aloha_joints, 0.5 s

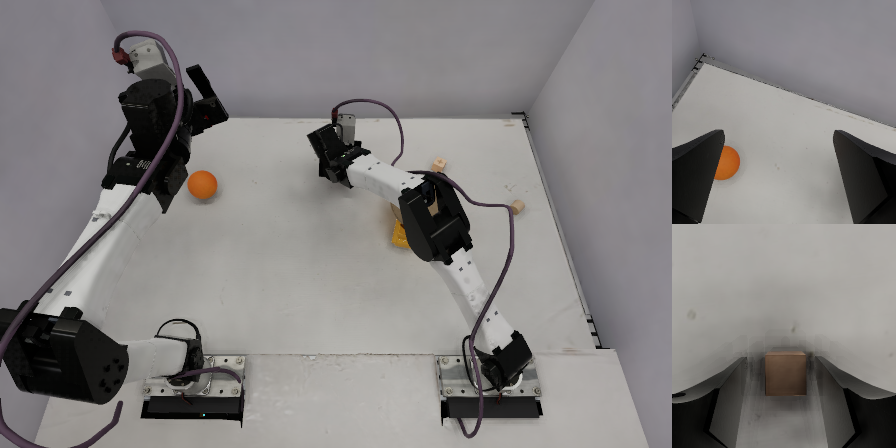R joints 35 148 119 -20 32 34, 535 2 26, 75 -8 -66, -10 -99 1, 56. L joints -8 75 70 -5 -18 -13, 435 293 352, 96 19 -19, 23 -95 22, 92. Camera -115 15 870, 49 0 -87, 0 -100 0
[-0.140, 1.310, 1.217, -0.081, -0.321, -0.222, 1.00, 0.617, 2.581, 2.077, -0.354, 0.558, 0.587, 0.60]

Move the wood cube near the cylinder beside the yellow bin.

[-0.140, 1.310, 1.217, -0.081, -0.321, -0.222, 1.00, 0.617, 2.581, 2.077, -0.354, 0.558, 0.587, 0.19]
